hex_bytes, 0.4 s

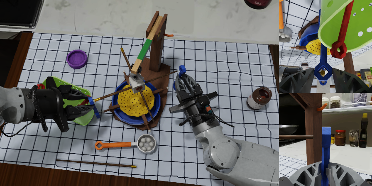R 126 684 367, -36 -3 93, 93 3 36, 9. L -138 634 268, 70 64 32, -39 -3 92, 24. Camera 806, 0 91 42, 100 0 0

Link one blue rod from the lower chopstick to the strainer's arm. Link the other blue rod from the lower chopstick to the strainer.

7FE77880380080480AFFF7B87F8860800848801FFF
